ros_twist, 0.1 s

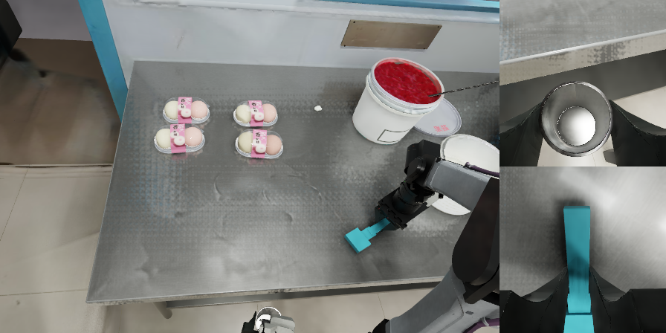R 296 -448 18, 7 -23 -97, -90 -44 4, 19. L 101 -132 -12, 92 -28 -29, -27 -96 6, 59. Camera 15 -6 698, 56 -14 -82, -8 -99 11

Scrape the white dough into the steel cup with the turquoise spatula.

right_twist: {linear: {x: 0.130, y: 0.015, z: 0.102}, angular: {x: -0.28, y: -0.33, z: 0.17}}
right_gripper: {position: 0.000}
left_twist: {linear: {x: -0.002, y: 0.000, z: 0.007}, angular: {x: 0.00, y: 0.00, z: 0.00}}
left_gripper: {position: 0.040}
